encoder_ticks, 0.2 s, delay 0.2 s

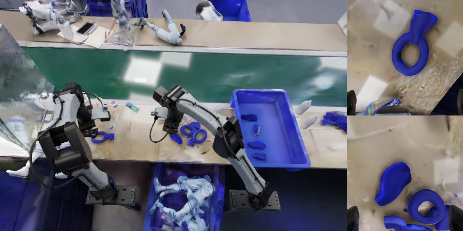R joints 49 142 136 -85 0 -24, 311 51 91, 0 0 -100, 96 -29 0, 86. L joints 23 97 75 -67 0 89, 279 430 114, 0 1 -100, -91 -40 -1, 97. Camera -107 48 922, 50 1 -87, 3 -100 1
2606,3660,3597,1085,2046,1775,86,2309,3153,2897,1284,2044,3063,97

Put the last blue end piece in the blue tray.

2621,3618,3397,1238,2046,1790,85,2309,3153,2897,1284,2044,3063,98
